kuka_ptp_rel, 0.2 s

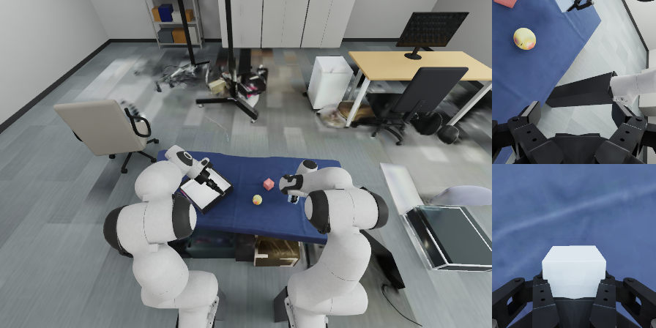R joints -4 17 3 -133 6 151 55, 524 -252 86, 2 7 -100, -96 30 0, 43. L joints 1 5 9 -125 -41 94 31, 443 164 266, -31 -71 -63, -63 -34 69, 85. Camera -94 12 1149, 64 2 -77, 3 -100 -1

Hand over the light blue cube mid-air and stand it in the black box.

R: PTP_REL {A1 -2.36, A2 -1.90, A3 1.67, A4 0.08, A5 7.39, A6 -2.70, A7 -7.19}
R: GRIP(3.1)
L: PTP_REL {A1 0.34, A2 1.75, A3 -0.07, A4 0.74, A5 -2.09, A6 -0.65, A7 -0.78}
